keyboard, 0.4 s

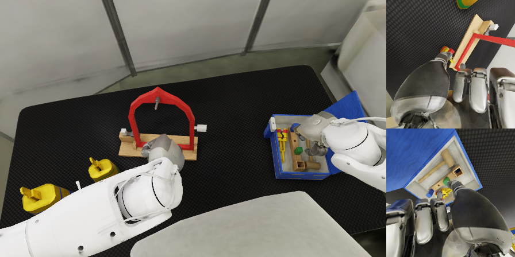R 348 687 313, 26 96 4, 14 0 -99, 27, tips -44 -78 199, -39 -110 198, -20 -77 99, -1 -80 93, 17 -86 82. L -88 638 238, -43 86 27, 36 -11 93, 37, tips -48 73 198, -46 120 198, -21 76 101, -1 78 95, 16 83 83. Camera 780, 0 88 47, 100 0 0

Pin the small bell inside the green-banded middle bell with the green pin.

R> z3 L> a91 r65 w2 q16 l24 z3
